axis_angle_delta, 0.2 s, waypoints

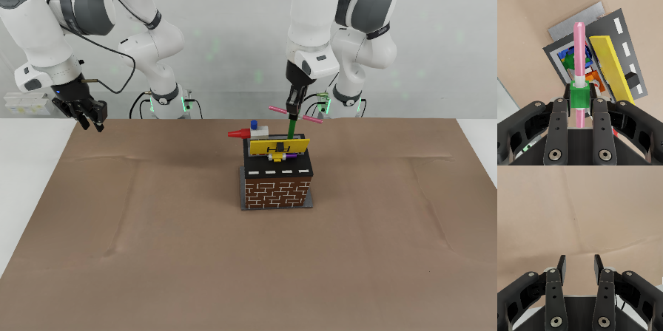R 484 -462 295, 0 -1 -100, -22 -98 1, 40. L 468 88 331, 1 0 -100, 92 -39 1, 23. Camera 1058 -40 876, -60 1 -80, 0 100 1

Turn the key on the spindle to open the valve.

right gripper: 4.0
left position: -0.1 -0.1 0.0; rotation: -0.15 0.98 -0.08 0.7; gripper: 0.0
